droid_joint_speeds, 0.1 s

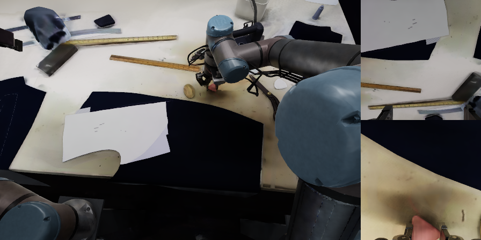R joints 109 -57 96 -128 -90 9, 559 -60 22, 0 -1 -100, -17 99 -1, 35. L joints 71 -126 112 -102 -81 -15, 375 442 428, 47 0 -88, 1 100 0, 88. Camera 69 -6 745, 41 8 -91, 8 -100 -6

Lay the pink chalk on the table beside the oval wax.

[0.00, 0.00, 0.01, -0.02, 0.00, 0.00, 1.00, 0.00, 0.00, 0.00, 0.00, 0.00, 0.00, 0.00]
